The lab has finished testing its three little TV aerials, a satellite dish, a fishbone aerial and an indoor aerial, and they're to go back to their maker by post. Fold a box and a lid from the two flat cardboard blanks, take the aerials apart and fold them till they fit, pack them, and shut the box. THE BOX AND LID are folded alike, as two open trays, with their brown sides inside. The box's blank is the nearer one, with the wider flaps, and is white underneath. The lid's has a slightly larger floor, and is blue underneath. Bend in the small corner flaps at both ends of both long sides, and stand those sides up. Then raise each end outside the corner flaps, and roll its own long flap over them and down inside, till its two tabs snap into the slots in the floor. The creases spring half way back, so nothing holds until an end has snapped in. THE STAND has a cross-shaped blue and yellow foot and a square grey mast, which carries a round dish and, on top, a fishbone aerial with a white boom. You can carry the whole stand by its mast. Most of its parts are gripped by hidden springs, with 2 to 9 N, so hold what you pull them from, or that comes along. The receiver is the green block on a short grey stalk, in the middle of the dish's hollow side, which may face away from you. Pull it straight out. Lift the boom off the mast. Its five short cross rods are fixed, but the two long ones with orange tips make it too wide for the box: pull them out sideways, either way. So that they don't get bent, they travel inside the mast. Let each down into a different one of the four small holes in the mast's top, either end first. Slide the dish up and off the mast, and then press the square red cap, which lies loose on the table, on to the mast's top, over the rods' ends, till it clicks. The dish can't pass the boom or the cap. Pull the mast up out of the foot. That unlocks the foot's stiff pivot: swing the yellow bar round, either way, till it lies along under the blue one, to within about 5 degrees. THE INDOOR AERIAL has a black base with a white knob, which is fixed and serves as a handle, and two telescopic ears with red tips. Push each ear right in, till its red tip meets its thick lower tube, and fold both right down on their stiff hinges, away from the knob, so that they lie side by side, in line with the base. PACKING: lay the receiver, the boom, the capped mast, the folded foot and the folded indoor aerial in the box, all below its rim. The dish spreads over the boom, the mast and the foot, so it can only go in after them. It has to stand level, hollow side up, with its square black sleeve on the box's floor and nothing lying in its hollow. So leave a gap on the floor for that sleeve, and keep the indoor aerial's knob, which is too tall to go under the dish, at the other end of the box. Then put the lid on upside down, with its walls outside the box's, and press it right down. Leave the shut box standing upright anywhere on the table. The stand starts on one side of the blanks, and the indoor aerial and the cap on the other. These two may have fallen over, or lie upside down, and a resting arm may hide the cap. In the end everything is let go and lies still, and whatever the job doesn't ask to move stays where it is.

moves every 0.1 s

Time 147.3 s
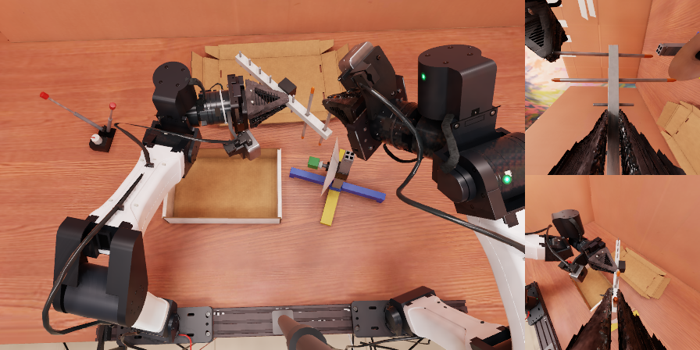C571 R523621322436552556566499575004 L510644336599500514500600499014

R498470497
R498467497
R497468497
R496470499500498503496
R496467498501498503496 L501500498
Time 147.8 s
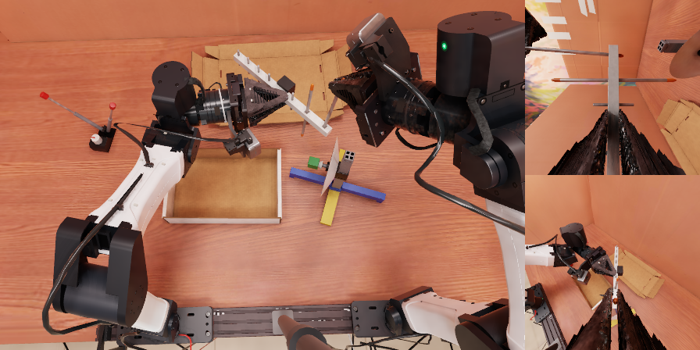C571 R524610322437554557566498575004 L509644337599500516500600499014

R495467497501498503496 L501500497
R496464497501498504496 L501501497
R496468499500499504496 L502501495500503501490
R497483508 L504498488501507500490
R498496513 L506494483503509500490
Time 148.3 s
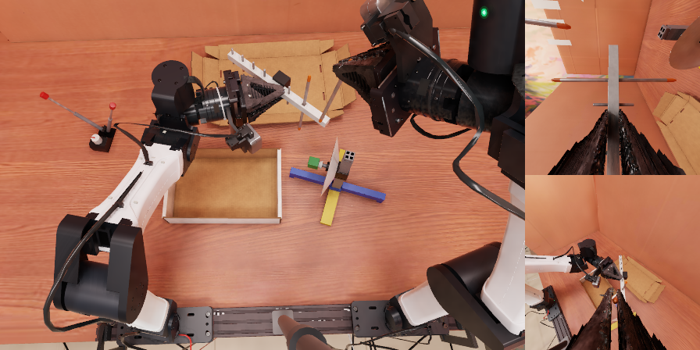C571 R523596319433550555564500577004 L508646341597502524499600497014

R500504511 L507493481503510499490
R501504509 L507493481502511499490
R501504509 L507493480502511499490
R502505509 L507494480502511499490
R501505509 L507494480502511499490
